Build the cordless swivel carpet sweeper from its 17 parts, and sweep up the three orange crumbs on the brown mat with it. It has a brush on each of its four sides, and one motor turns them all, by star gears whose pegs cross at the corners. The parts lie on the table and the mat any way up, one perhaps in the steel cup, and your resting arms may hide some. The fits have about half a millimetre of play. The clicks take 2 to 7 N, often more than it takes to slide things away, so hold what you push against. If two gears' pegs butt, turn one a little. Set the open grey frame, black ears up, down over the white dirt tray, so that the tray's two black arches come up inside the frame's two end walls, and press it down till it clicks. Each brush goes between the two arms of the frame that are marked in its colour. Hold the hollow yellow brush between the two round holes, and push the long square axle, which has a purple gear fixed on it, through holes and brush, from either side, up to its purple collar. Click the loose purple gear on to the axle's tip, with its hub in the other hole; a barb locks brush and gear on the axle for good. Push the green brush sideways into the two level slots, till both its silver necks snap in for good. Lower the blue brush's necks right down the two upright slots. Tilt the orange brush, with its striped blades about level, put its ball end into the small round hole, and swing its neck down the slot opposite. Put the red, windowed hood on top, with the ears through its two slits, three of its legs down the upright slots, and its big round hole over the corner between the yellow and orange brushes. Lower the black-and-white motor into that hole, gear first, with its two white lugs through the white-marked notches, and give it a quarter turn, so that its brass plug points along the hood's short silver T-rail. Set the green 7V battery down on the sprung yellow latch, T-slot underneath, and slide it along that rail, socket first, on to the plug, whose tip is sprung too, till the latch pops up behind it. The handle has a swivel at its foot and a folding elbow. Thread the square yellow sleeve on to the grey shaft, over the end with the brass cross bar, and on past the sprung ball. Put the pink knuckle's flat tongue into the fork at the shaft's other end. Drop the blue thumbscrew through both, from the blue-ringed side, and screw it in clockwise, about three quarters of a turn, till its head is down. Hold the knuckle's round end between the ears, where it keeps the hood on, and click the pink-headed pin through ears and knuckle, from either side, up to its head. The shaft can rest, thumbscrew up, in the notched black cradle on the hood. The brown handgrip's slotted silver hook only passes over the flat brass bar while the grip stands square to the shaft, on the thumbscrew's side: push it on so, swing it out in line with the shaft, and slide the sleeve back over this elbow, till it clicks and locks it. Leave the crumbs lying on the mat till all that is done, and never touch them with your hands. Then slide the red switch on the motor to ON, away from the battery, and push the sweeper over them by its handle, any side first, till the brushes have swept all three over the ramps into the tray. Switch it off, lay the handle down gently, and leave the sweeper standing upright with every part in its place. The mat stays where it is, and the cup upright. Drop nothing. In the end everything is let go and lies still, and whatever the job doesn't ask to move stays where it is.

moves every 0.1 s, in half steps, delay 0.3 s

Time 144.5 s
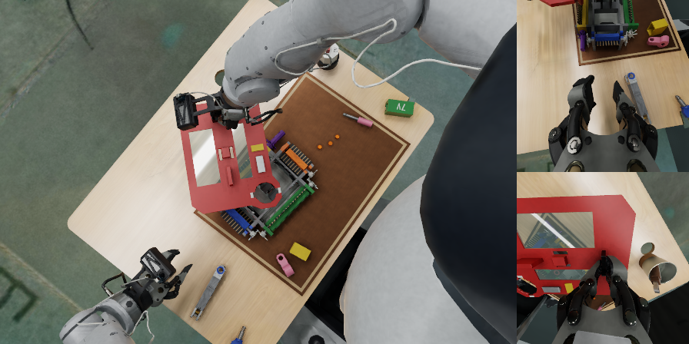C580 R480740322468594492479501598007e537613323 L457757244558557558571499430030e468657196

R498496476500462500493e497502497
R497498471500464500493
R499502470500464500493
R502502470500462500493
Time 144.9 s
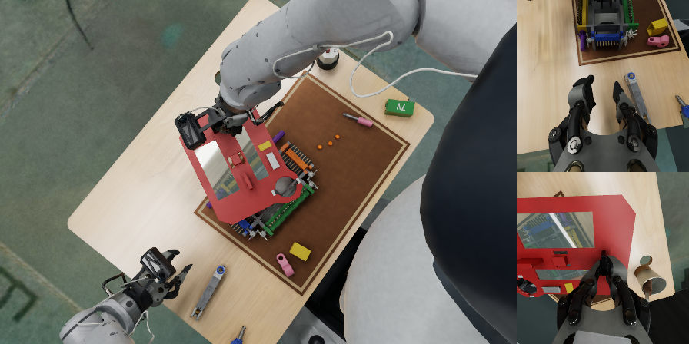C580 R480740316471594484452501588007e535613320 L457757244558557558571499430030e468657196

R502502470501462502493
R503502469500462500493
R505504465500462500493e499512498
R504506466500462500493e501514502
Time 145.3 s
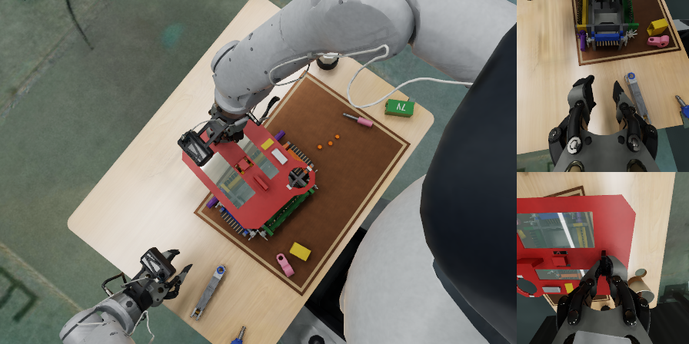C580 R479740311476594477433501574007e534614318 L457757244558557558571499430030e468657196

R504504461497464500493
R504504463500464500493
R505504462500462500493
R505506462500462500493e498518494
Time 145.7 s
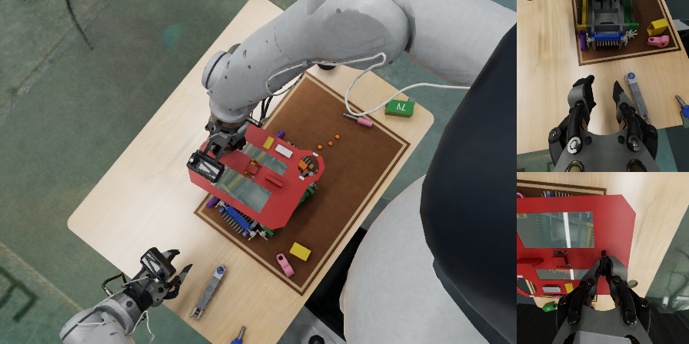C580 R480740303484594471413500549007e533616316 L457757244558557558571499430030e468657196

R507506464502462499493e499520498
R504506461497464500493
R504506461498462501493
R507506461500462500493
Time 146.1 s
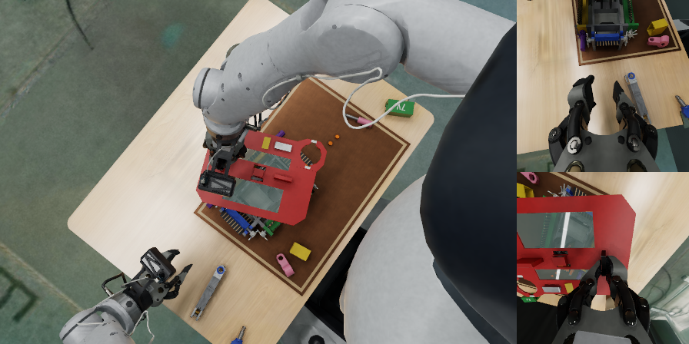C580 R481741297492595469403500526007e532618313 L457757244558557558571499430030e468657196

R512506464502462499493e497518490
R513508469500462500493e499520493
R514508466497464500493
R516508469499464498493
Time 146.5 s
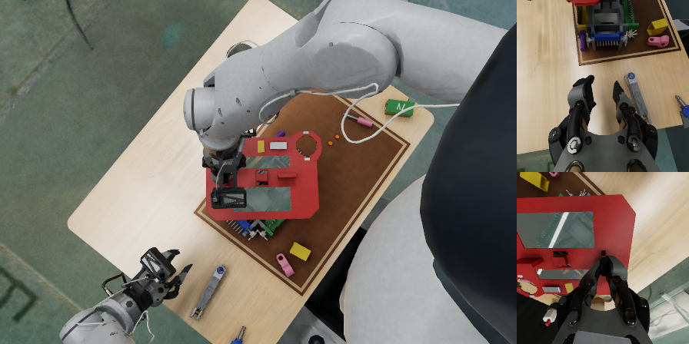C580 R482742288502595468400500494007e530622309 L457757244558557558571499430030e468657196

R518508468502462499493
R516510469502462499493e497518487
R515508467500462500493e500520490
R515506465497466500493
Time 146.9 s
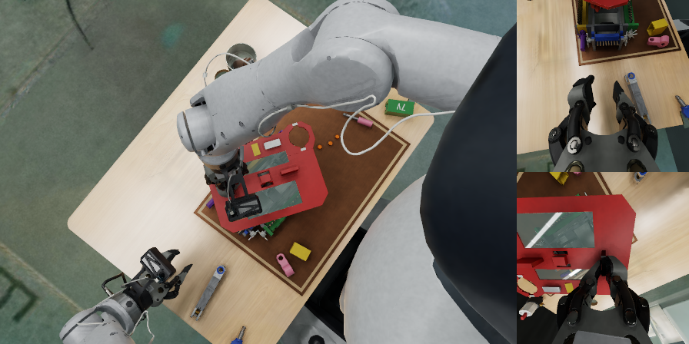C580 R485744282511595469405500467007e530625306 L457757244558557558571499430030e468657196

R511504478497478500493
R509506482500482500493
R508506488503480500493e503514500
R509506482500478500493e504518502
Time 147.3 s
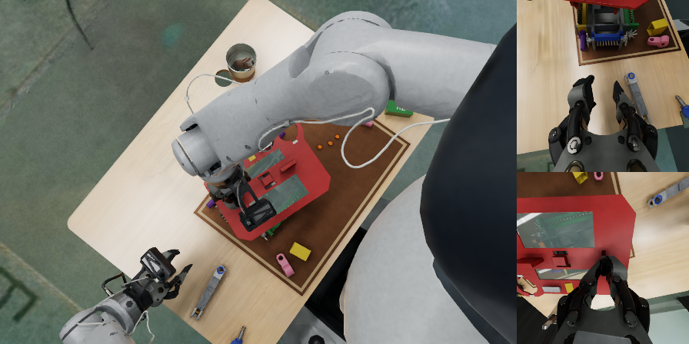C580 R488745276518595473417500444007e529628303 L457757244558557558571499430030e468657196

R505502483496490498493
R504508492499494498493
R503512495500494500493
R506514495500492500493e505520506
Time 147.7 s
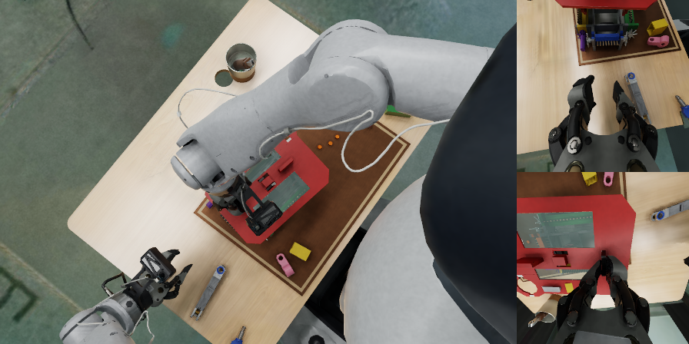C580 R490746274522595477425501434007e529630302 L457757244558557558571499430030e468657196

R506514495500492500493e506522508
R504508492
R502502496
hold
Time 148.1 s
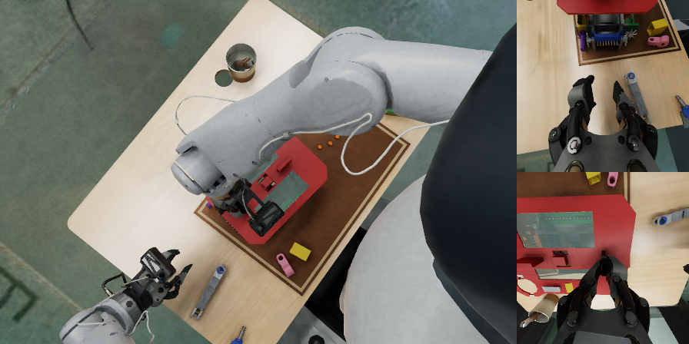C580 R490748273523595478429501429007e529633301 L457757244558557558571499430030e468657196

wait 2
R501502502
R501504502
R501506502
R501506502
R501504502
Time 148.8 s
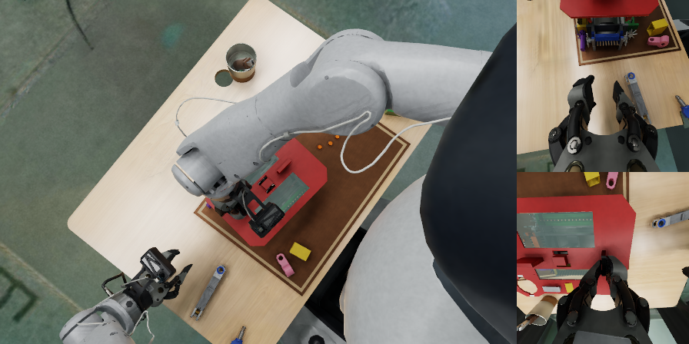C580 R491749272523595477429500429007e530634301 L457757244558557558571499430030e468657196

Re503508507
Re503508507
hold
hold
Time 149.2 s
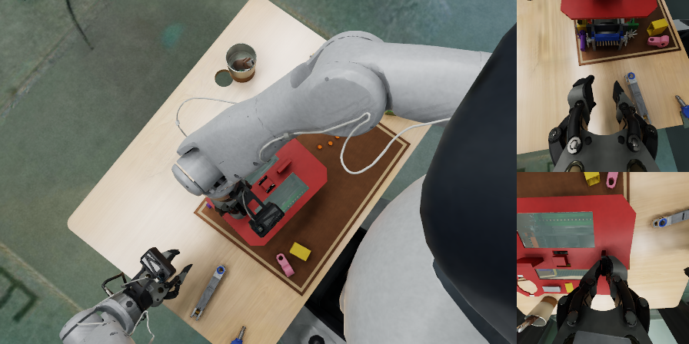C580 R491750272523595477429500429007e530635301 L457757244558557558571499430030e468657196

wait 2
R501504502
R500508500
R500510500
R500510500
R502508499
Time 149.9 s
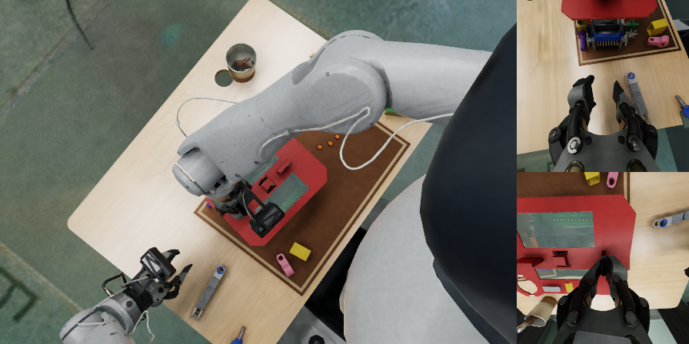C580 R491750272523595477429500429007e530636302 L457757244558556558571499430030e468657196

R502508499
R500506500
Re504510505
Re504508505
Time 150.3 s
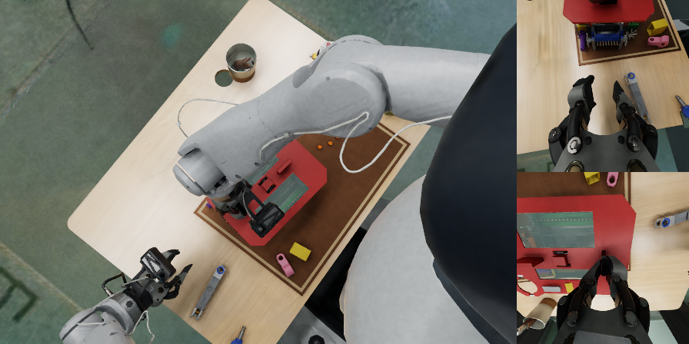C580 R491752272523595477429501429007e531638302 L457757244558556558571499430030e468657196

hold
hold
hold
hold
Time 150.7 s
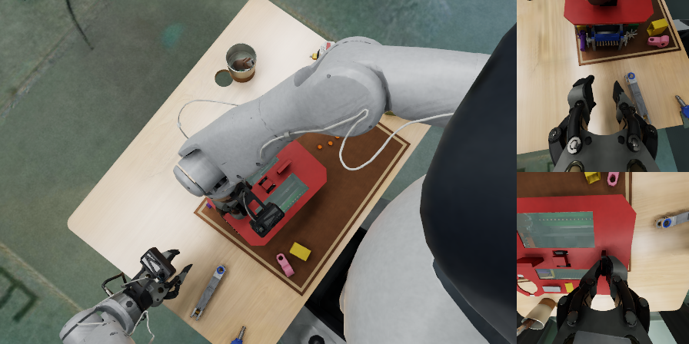C580 R491752272523595478430501429007e531639302 L457757244558556558571499430030e468657196

R500514500
R500524500502500499493
R502520499
R500518497
R499518498
R500516497
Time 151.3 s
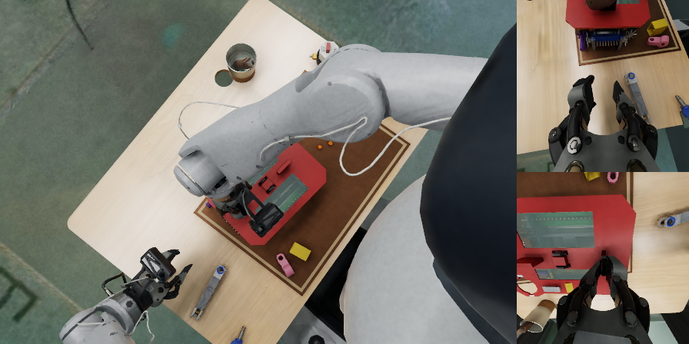C580 R491755272524595478429501429007e532642300 L457757244558556558571499430030e468657196

R502514499
R502514499
R500512497
R500512497
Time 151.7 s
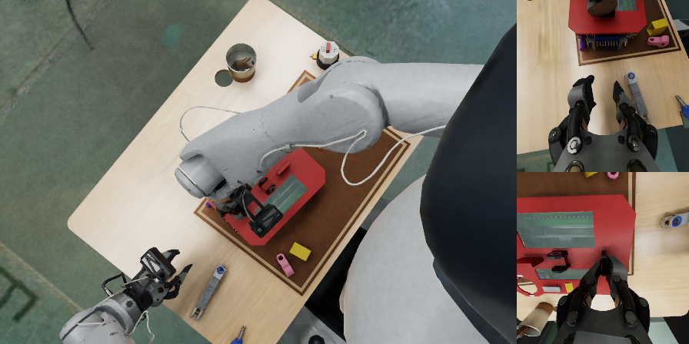C580 R490758272524595478429502429007e533646298 L457757244558556558571499430030e468657196

R500512497e510522497
R502510499e510518500
R500504497
hold
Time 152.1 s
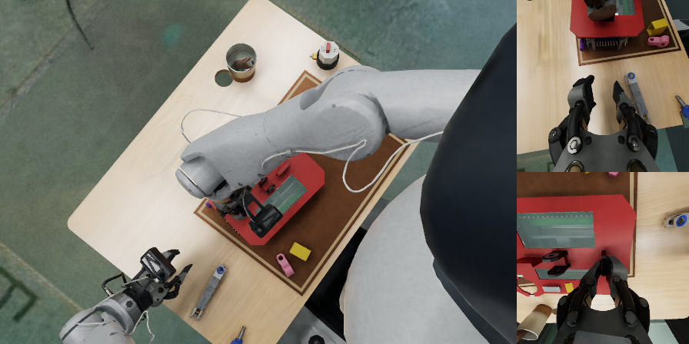C580 R491760272524595479430502429007e534649296 L457757244558556558571499430030e468657196

hold
hold
hold
hold
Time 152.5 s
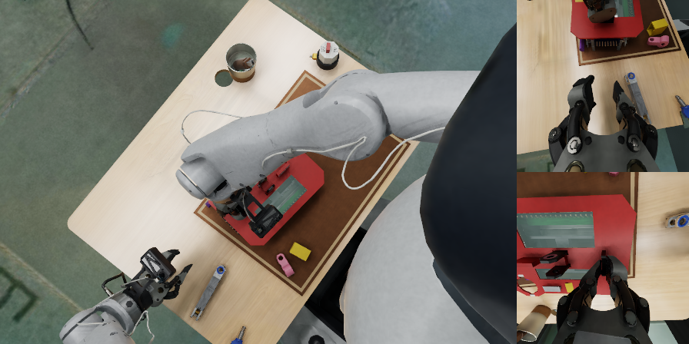C580 R490761272524595478429502429007e535651296 L457757244558556558571499430030e468657196

R502502499500500500517
R502502499500500500517
R502502499500500500514
hold
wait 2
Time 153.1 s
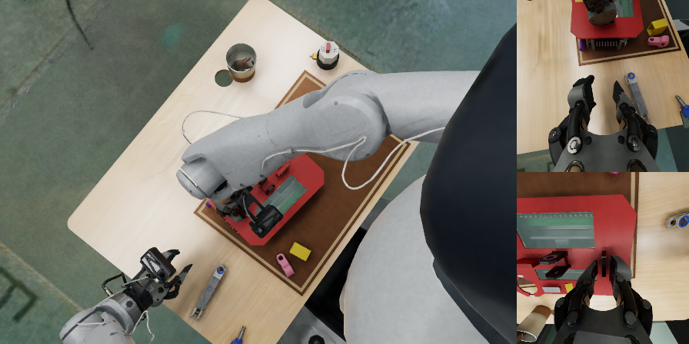C580 R491761272524595478429502429021e535651296 L457757244558556558571499430030e468657196

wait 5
R503470500
R507442502
R507418518
R509412526501496502500
R518444547501492502540
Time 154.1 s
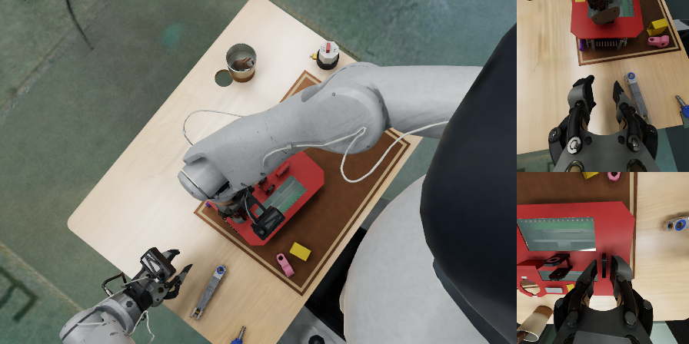C580 R492758271524595478429502429023e534647300 L457757244558556558571499430030e468657196

R525476565503488503540
R526496561501490502529
R526498561501492502510
R530500566503490503500
